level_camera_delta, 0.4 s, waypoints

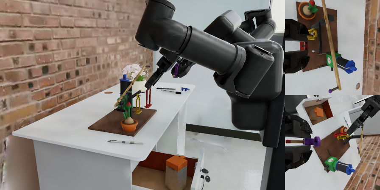R 185 231 1251, -61 61 -50, -63 0 77, 18. L 34 243 1052, -52 80 30, 41 -7 91, 22. Camera 423, 0 27 96, 100 0 0

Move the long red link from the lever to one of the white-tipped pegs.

R500500500500500500482 L495538527490492496478
